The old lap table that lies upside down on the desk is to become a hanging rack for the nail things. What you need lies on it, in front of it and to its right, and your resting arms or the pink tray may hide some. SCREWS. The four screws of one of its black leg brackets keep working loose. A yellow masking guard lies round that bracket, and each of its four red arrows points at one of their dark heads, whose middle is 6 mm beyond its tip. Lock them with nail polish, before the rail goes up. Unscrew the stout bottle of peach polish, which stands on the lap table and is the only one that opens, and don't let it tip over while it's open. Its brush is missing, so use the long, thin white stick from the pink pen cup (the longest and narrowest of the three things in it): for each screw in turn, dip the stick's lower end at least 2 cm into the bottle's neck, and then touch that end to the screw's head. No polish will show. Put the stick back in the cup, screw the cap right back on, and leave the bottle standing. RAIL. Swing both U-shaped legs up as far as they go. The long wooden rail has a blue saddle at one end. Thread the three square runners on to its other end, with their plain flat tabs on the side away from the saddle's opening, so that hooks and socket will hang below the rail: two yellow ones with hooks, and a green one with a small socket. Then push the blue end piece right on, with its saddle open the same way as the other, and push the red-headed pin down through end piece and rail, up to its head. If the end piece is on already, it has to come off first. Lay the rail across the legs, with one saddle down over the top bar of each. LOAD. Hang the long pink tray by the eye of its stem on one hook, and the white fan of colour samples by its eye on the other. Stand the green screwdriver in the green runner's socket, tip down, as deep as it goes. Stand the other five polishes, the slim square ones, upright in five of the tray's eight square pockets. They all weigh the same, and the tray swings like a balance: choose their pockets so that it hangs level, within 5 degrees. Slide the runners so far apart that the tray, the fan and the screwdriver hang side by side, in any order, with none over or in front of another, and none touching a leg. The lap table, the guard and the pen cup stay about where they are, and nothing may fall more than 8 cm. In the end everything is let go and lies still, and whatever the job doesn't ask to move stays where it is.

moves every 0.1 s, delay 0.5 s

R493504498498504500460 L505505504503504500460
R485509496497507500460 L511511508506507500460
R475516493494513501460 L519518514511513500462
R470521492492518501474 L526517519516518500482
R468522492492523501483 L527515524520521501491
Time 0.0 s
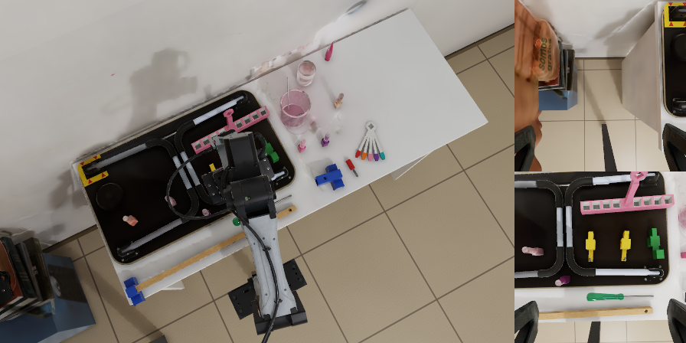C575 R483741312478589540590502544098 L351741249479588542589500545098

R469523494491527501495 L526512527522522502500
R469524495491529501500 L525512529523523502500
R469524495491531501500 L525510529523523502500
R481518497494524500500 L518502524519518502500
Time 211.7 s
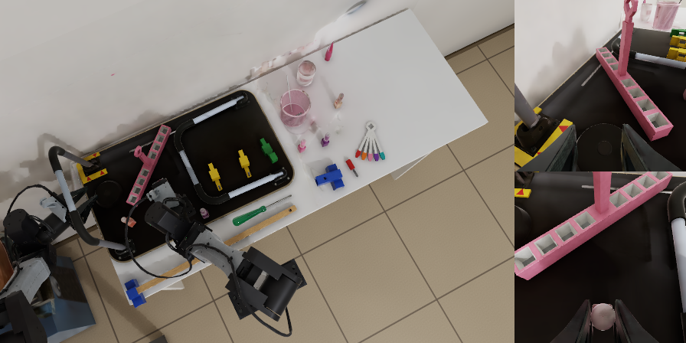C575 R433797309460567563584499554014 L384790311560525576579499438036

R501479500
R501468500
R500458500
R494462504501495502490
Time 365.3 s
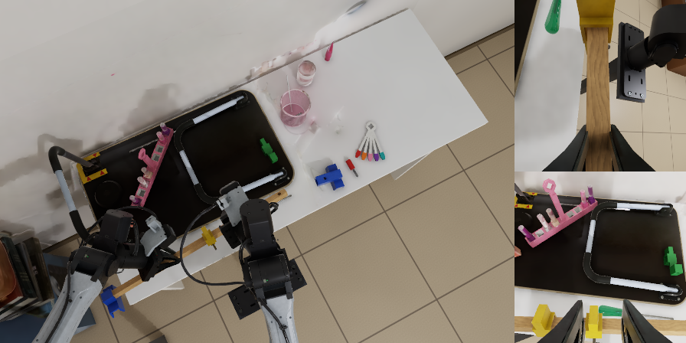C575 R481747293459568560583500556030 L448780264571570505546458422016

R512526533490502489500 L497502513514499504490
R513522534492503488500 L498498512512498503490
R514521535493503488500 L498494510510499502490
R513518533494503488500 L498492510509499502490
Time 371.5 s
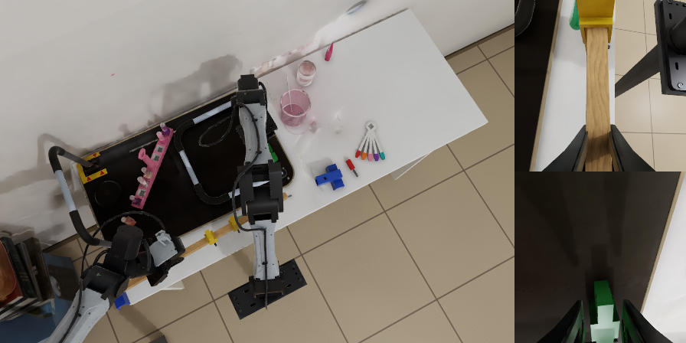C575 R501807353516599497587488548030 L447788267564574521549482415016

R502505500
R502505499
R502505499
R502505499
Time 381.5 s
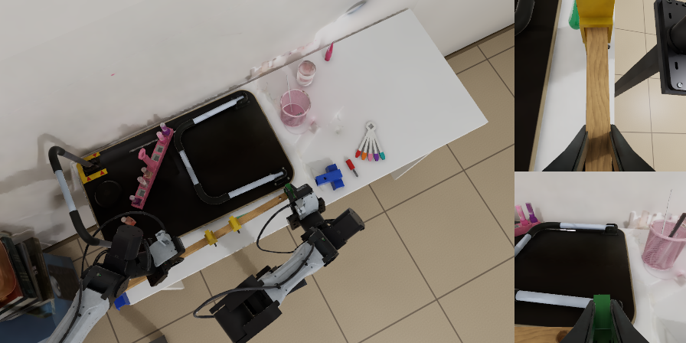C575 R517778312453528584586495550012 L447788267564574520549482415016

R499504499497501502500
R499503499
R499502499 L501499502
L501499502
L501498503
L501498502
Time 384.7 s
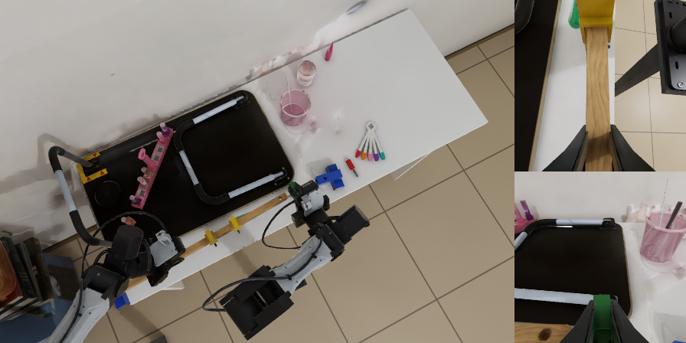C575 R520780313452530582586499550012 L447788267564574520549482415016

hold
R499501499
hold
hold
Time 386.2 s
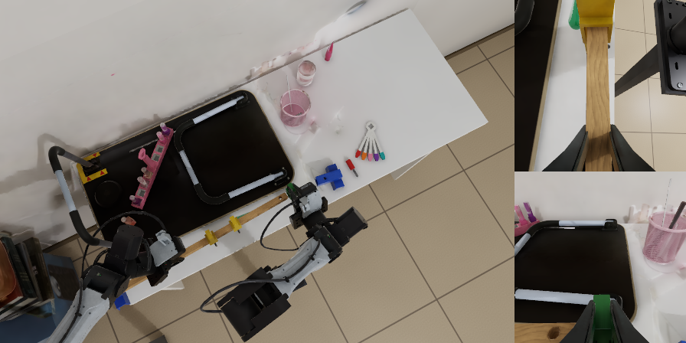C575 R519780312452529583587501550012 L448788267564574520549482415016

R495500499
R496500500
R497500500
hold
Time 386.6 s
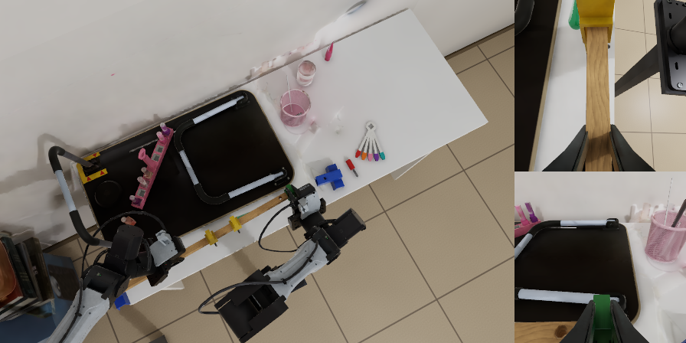C575 R518780311452529583587501550012 L448788267564574520549482415016

hold
hold
hold
hold
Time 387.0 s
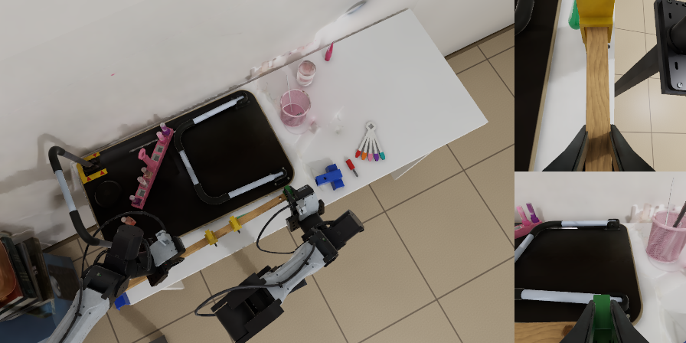C575 R517780311453529583587501549012 L448788267564574520549482415016

hold
hold
hold
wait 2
R497501498
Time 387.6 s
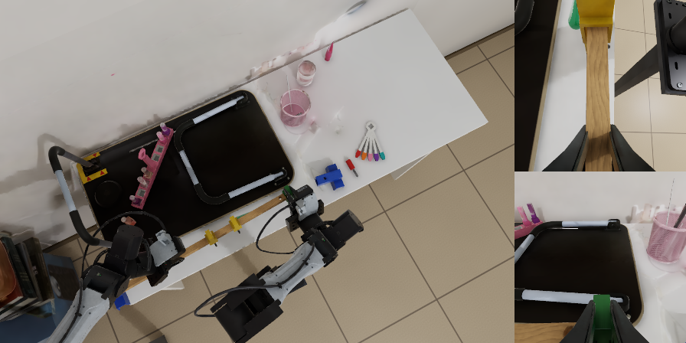C575 R517780311452529583587501550012 L448788267564574520549482415016

R493500496
R483501490498498502500
R476501485496496504500
R480502488496497505500
R479503486496498505500
R479503486497499504500
R479502486497500503500
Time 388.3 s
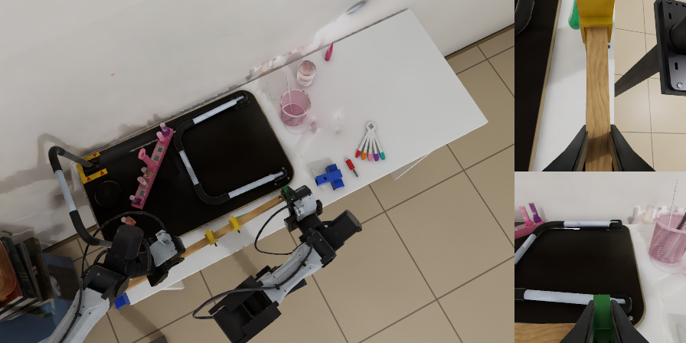C575 R515779310452529583586499551012 L448788267564574521549482415016

R485502490497501504500
R489503492497501503500
R491503494497502503500
R490503494497501502500
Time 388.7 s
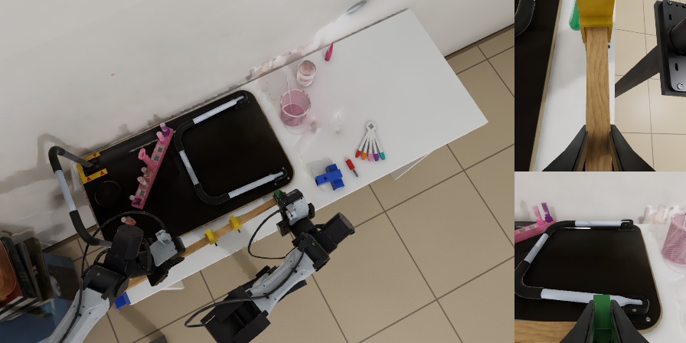C575 R508779306449529581585501553012 L448788267564574521549482415016

R491503494498502501500
R493502495
R493502495
R495502497498502501500
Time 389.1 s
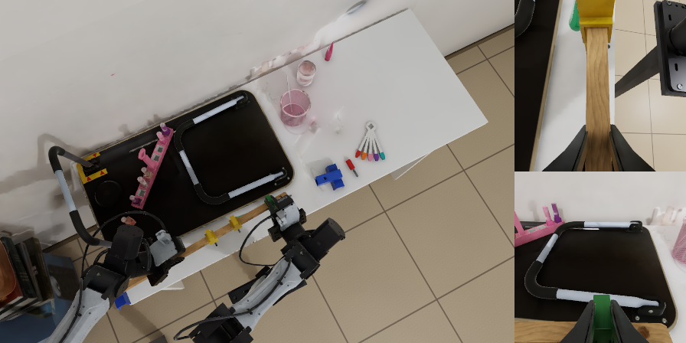C575 R504779304449529581585501553012 L448788267564574521549482415016

R497503498
R499503499
R501502500
R502502500
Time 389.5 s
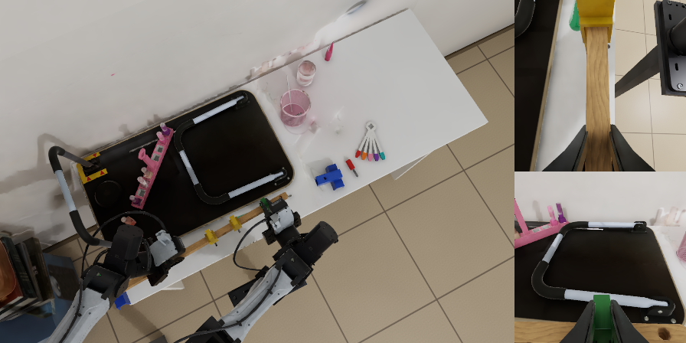C575 R501779302450529581585500553012 L448788267564574521549482414016

R502502500
R502502500
R502502500
R502501500
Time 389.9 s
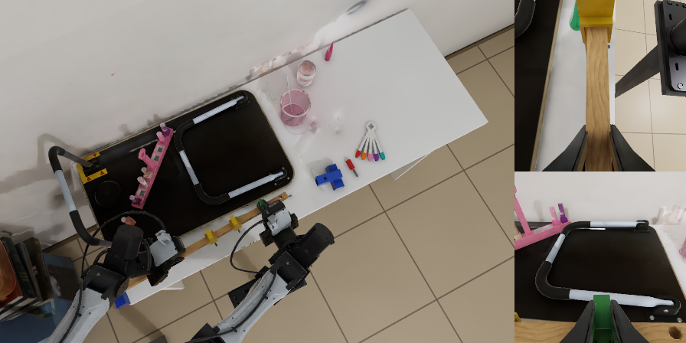C575 R500779301450529582585501552012 L448788267564574521549482415016

hold
hold
hold
hold
hold
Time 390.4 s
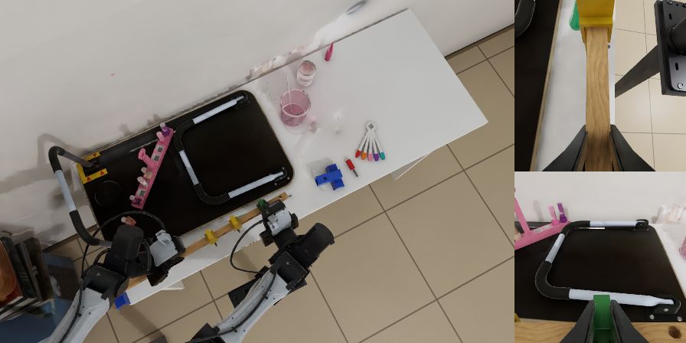C575 R500779301450529582585501552012 L448788267564574521549482415016

hold
hold
R500499501501500500519
R500499501501500500519
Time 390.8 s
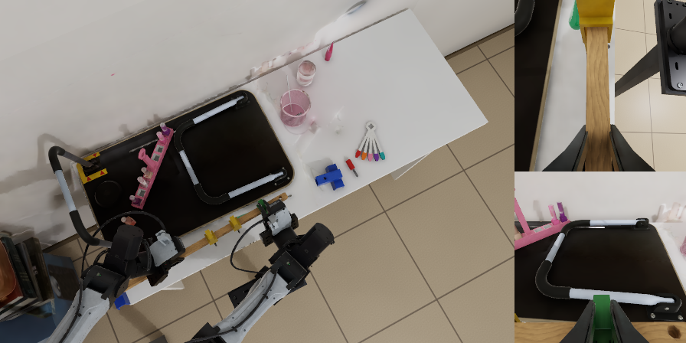C575 R500780301450530581585502552012 L447788267564574521549482415016

R500499501501500500512
hold
hold
hold
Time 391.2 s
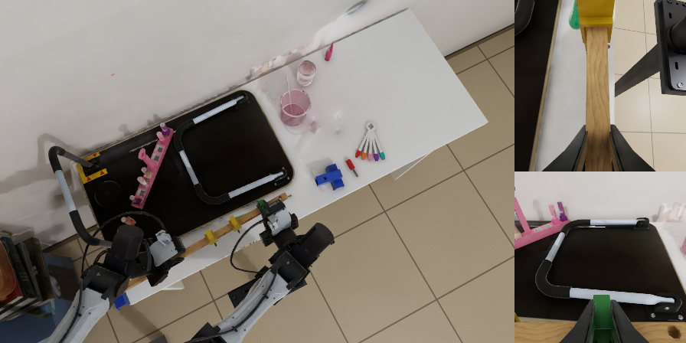C575 R500780301450530581585502552024 L447788267563575520549482415016

R504497493
R509495486
R511491480
R506487476502496500500
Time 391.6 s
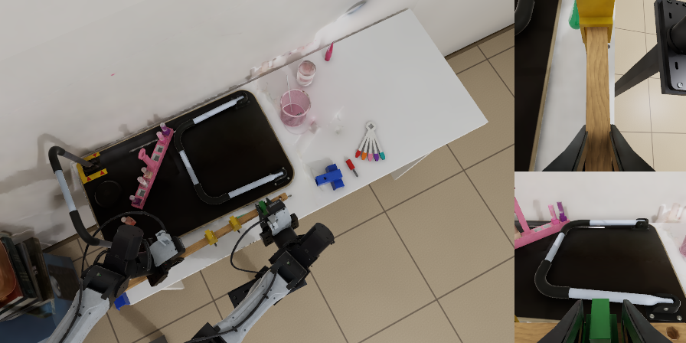C575 R500780301450529582585501552030 L447788267563575520549482415016

R497484479503495499500
R491481483503494499500 L498501501
R491479490498494502514 L498501501
R494482494492494505514 L498501501
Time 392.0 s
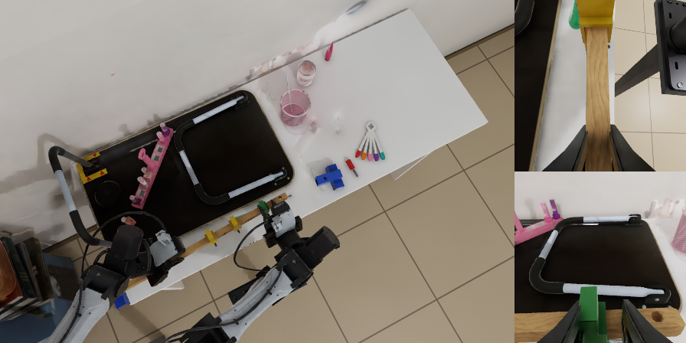C575 R506780300454531583588503547030 L448788266564574520548482414016

R498488499484496510507 L498501501
R500493502478497514500 L498501501
R500497503473498517500 L499501501
R503499504471500517500
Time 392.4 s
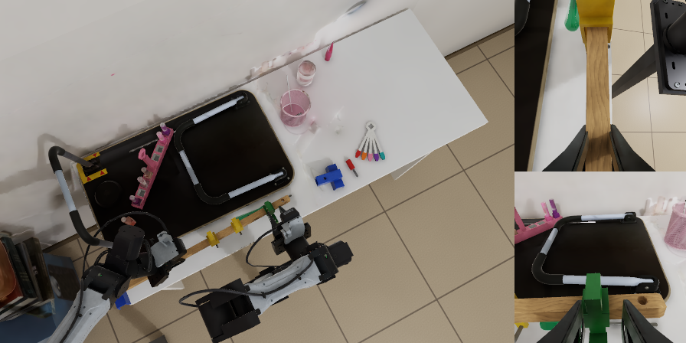C575 R508776295452532582587502550040 L448788266564574520547482414016

R505500504471504515500
R506501504471507512500
R507501505471510509500
R508502506470512508500
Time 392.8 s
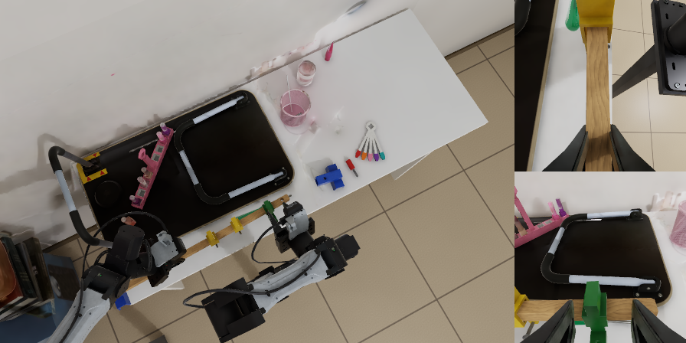C575 R509773297447539575584514552044 L448788266564574520548482414016

R510503506469513507500
R511504506469514507500
R512504506470515506500
R512504505470514506500
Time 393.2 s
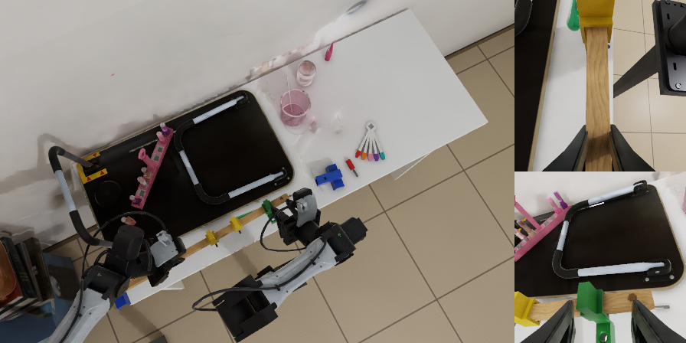C575 R512773299445552566583535542044 L448788266564574520548482414016

R511503505470514505500
R511503505470514505500
R509503502469514505500
R508503500469513505500
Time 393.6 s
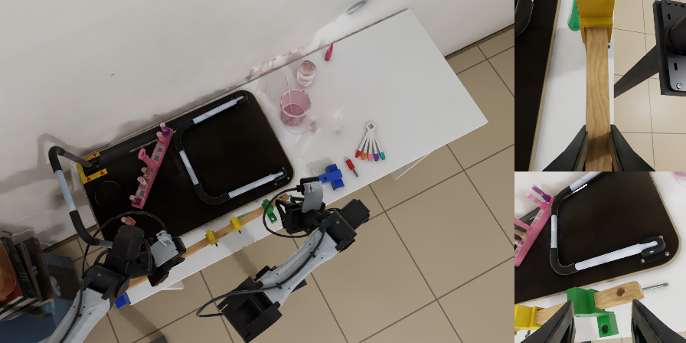C575 R515773302449565556585548522044 L448788267564574521548482414016

R507503500469513505500
R506502499470514504500
R507502499473516501500
R508501499476519499500
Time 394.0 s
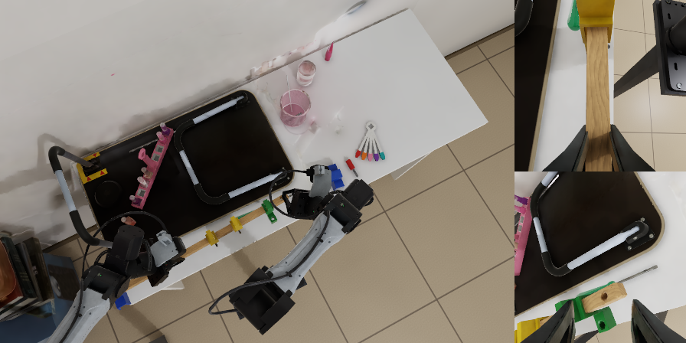C575 R520774306453576544584554498044 L448788266564574520548482414016

R509501500479521496500
R510501501480523494500
R511502503481524492500
R514502506482525491500
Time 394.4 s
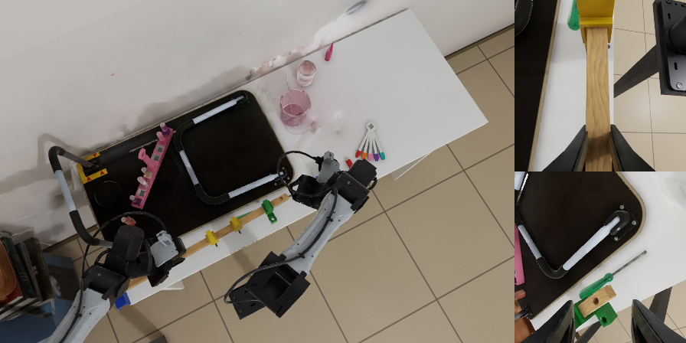C575 R524775310456585529581551470044 L448788266564574520548482414016

R516502507483525489500
R517502508484525489500
R518502508484525488500
R518502508485525488500
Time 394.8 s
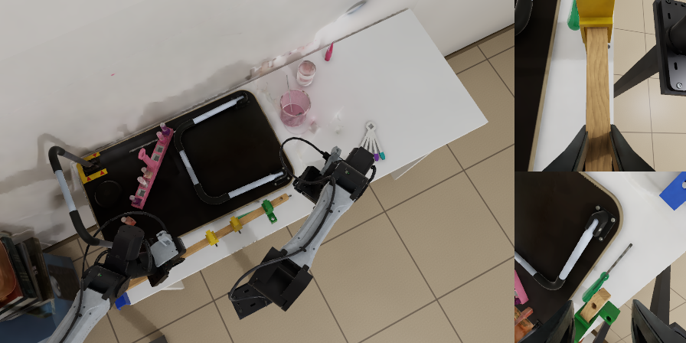C575 R527774311465591523575542449044 L448788266564574520548482414016

R518503507484525488500
R518503506484525488500
R518514506486523489500
R519526504487520490500
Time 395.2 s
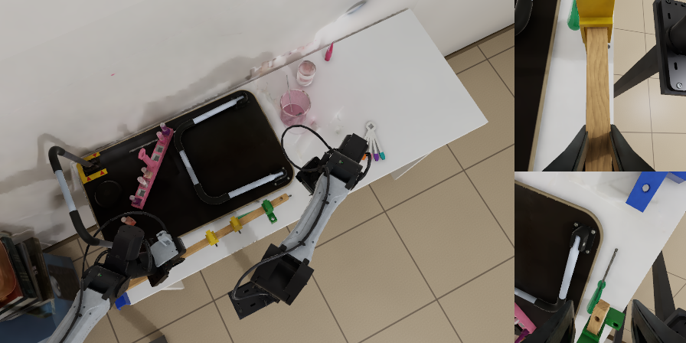C575 R531775315480597516562524425044 L448788266564574520548482414016

R517534503490515492500
R515536503493510493500
R512532503495506495500
R510525504497504495500
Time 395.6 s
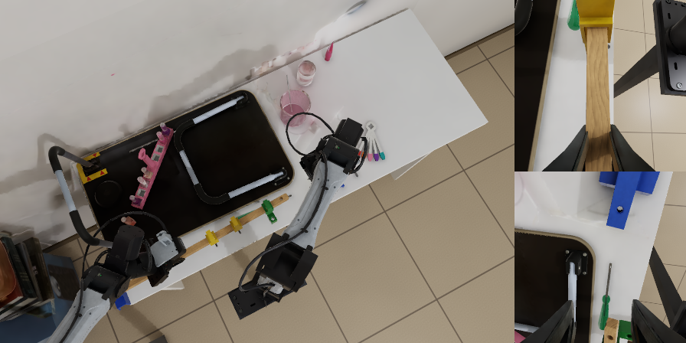C575 R535776319491599509547512413044 L448788266564574520548482414016

R510521505498502496500
R508519503497501496500
R507517501497501497500
R506515499496501497500
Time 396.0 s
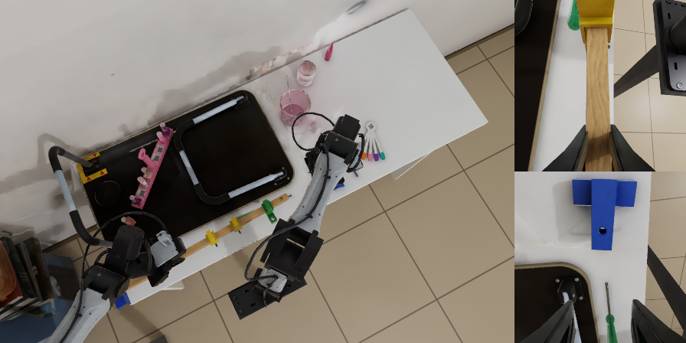C575 R539785320496600502535504406044 L448788266564574520548482414016

R505514498496501497500
R506514498496501497500
R505515497496500498500
R504513496496500498500
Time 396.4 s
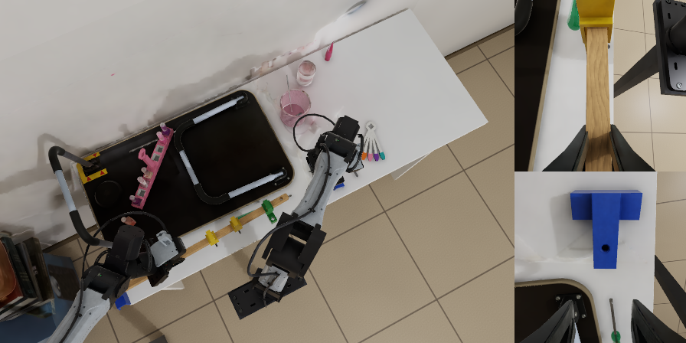C575 R541791322498600504533504406044 L448788266564574520548482414016

R503510495496500498500
R503507495496500498500
R503506495495500498500
R503505495495499498500
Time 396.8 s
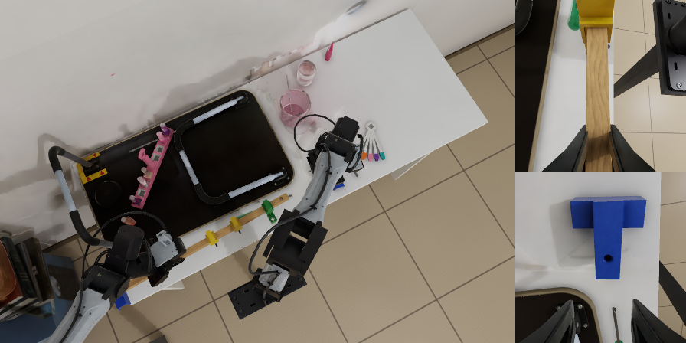C575 R541793323499600504532504405044 L448788266564574520548482414016

R502505494495499499500
R502504495496499499500
R501501496497499499500
R500500497
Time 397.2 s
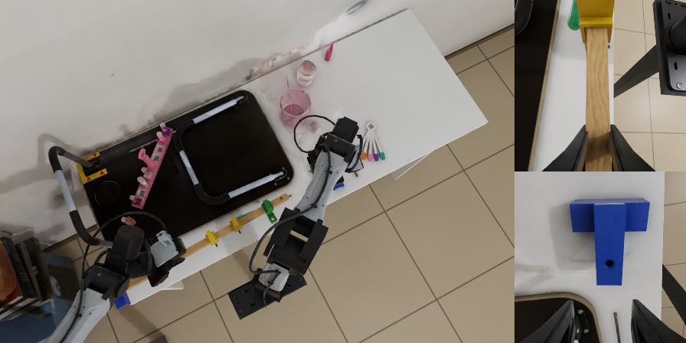C575 R542794323500600504532504405044 L448788266564574520548482414016

R499500497
hold
hold
hold
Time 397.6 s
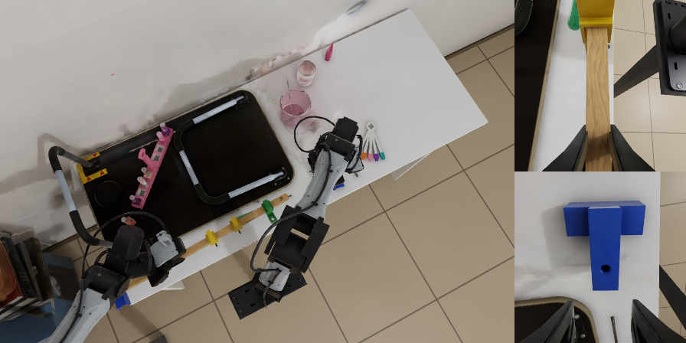C575 R543795322501600502531501405044 L448788266564574520548482414016

hold
hold
R498508501
R497516501500498501500
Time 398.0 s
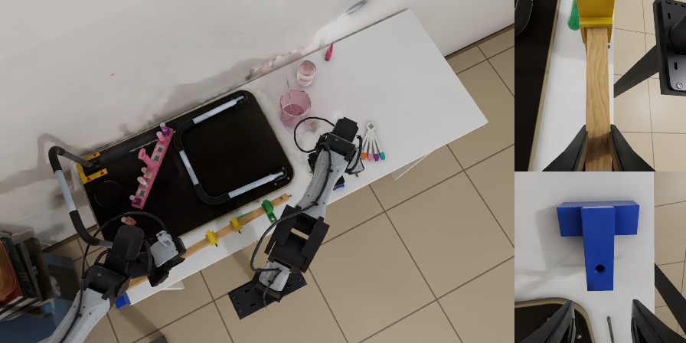C575 R543795321501600500531500405044 L448788266564574520548482414016

R496521501
R497518502
R499515504
R500513506
R500514505
R500514504
R500513503
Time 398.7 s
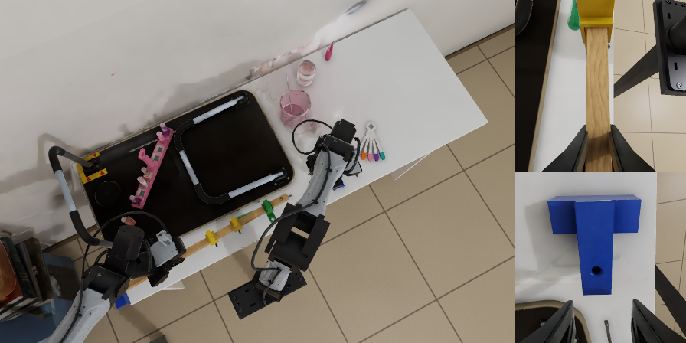C575 R541800320500600498533498405044 L448788266564574520548482414016

R500513503
R500512503
R499510503
R499507503
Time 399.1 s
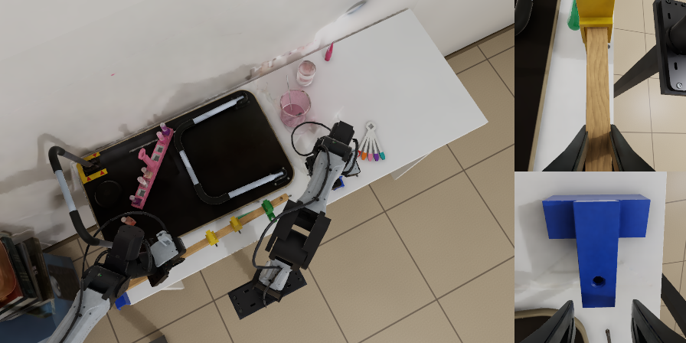C575 R542803321501600498533498406044 L448788266564574520548482414016

R499505503
R499504502
R499504502
R499503501
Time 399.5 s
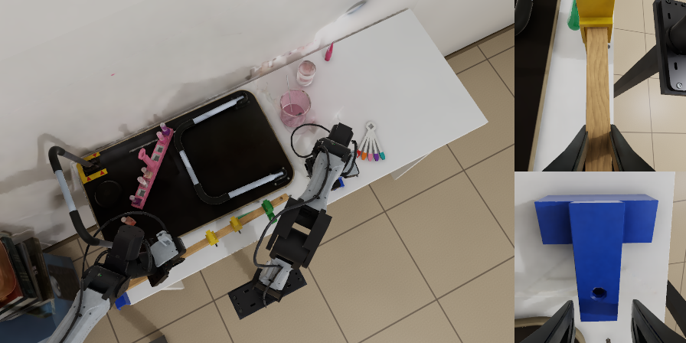C575 R542806321501600498533498406044 L448788266564574520548482414016

R499502502
hold
hold
hold
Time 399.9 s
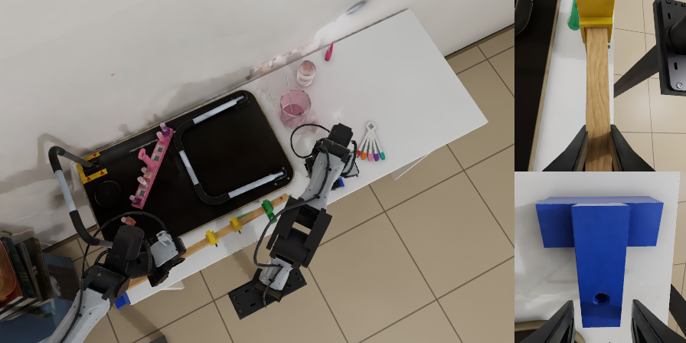C575 R542806321501600499533499406044 L448788266564574520548482414016

hold
hold
R500500499500500501495
R500500499500500501495
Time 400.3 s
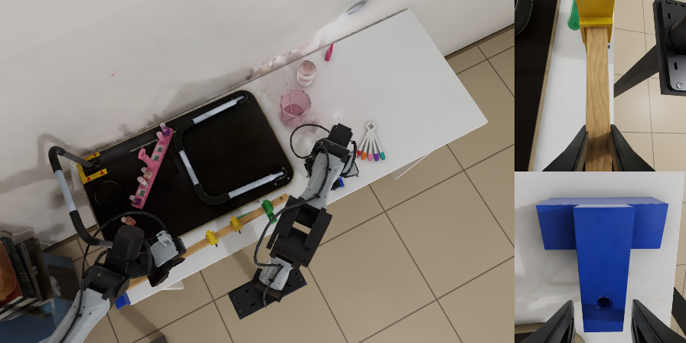C575 R542807322501600500533499406044 L448788266564574520548482414016

R500500499500500501495
R501500499500500500495
R501500499500500500495
R501500499500501500495
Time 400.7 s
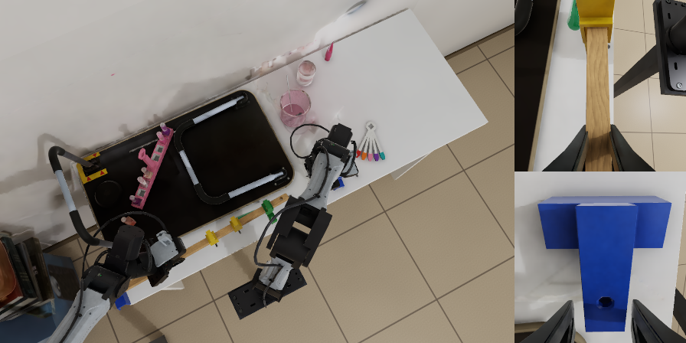C575 R541807322500600500533500406041 L448788266564574520548482414016

R501500499500501500495
R501499499500500500495
R500499500500500500495
R500499500500500500495
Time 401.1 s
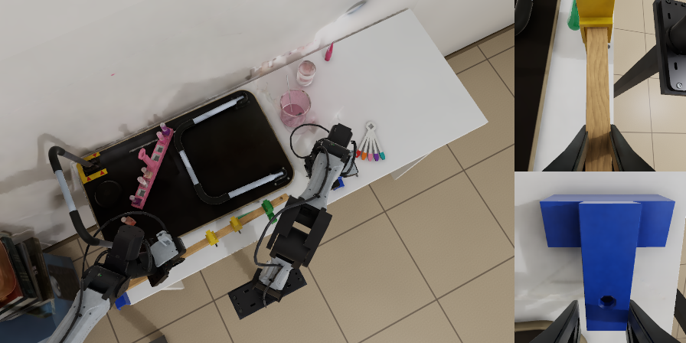C575 R541807322500600500534500406034 L448788266564574520548482414016

R500499500500500500495
R500499500500500500495
R500499500500500500495
R500499500500500500495
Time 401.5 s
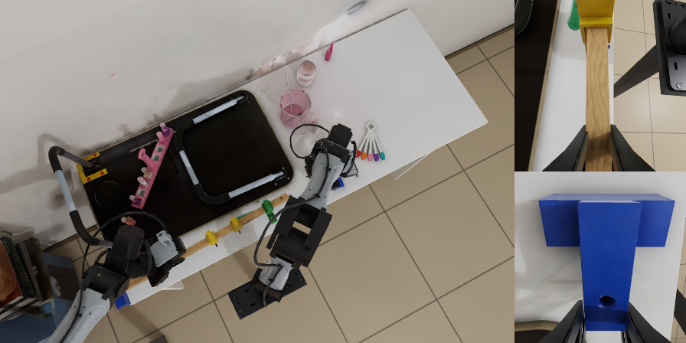C575 R541807322500600500534500406027 L448788266564574520548482414016

R500489500500500500508
R500479500
R500470500
R501463502
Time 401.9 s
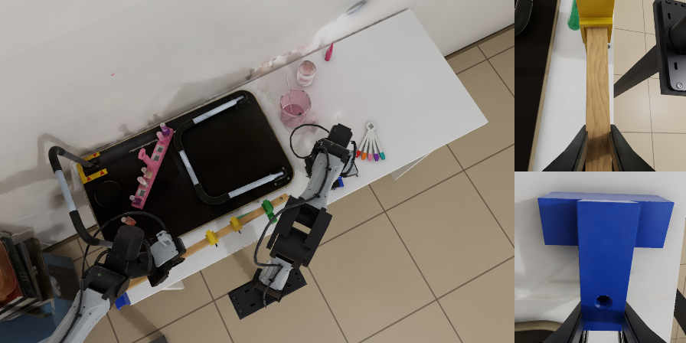C575 R541807322500600500534500406025 L448788266564574520548482414016

R496466498499498498500
R490469493497495496500
R484471487494492495500
R479471484492490493500
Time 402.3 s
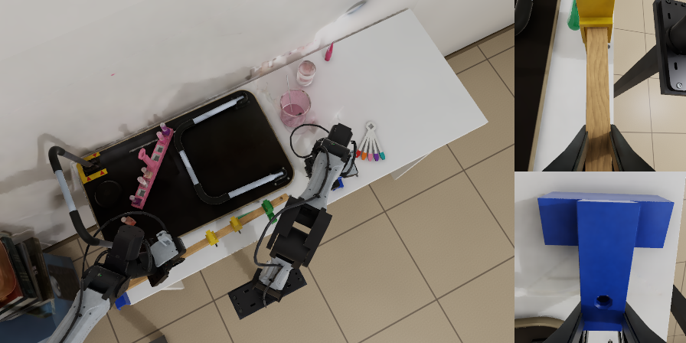C575 R541804322499600499534499406025 L448788266564574520548482414016

R480470484492490493500
R483470483493490493500
R486472483494492493500
R487473483494493493500
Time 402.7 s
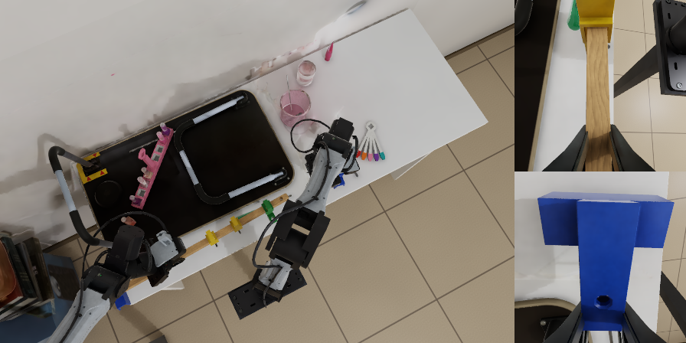C575 R537798320500600494538494408025 L448788266564574520548482414016

R489475486496495494500
R492477488498497495500
R492481489500499495500
R490484489501501495500
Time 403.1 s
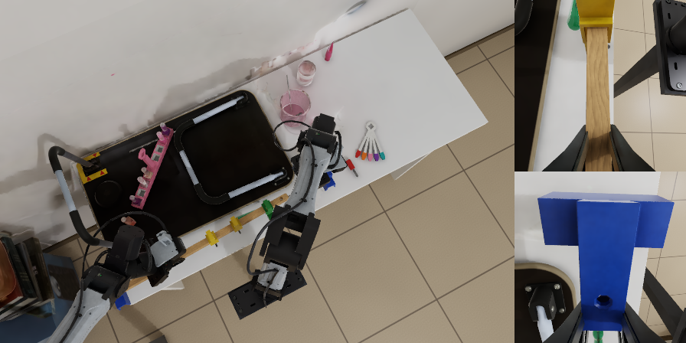C575 R530793316504599486548485413025 L448788266564574520548482414016

R492488491501501496500
R492491489500502497500
R494493489500502497500
R492493489500502497500
